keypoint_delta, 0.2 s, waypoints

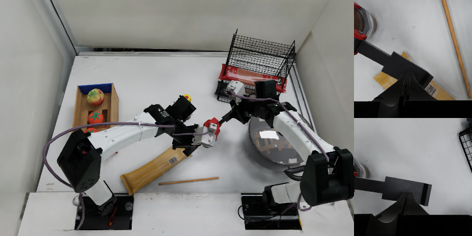R 222 828 483, -58 68 45, 60 -2 80, 0. L 54 829 342, 59 79 -13, -23 1 -97, 0. Camera 951, 1 87 49, 100 -1 0

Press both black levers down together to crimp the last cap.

R500514497504506494505507494 L496513500493505502492506502
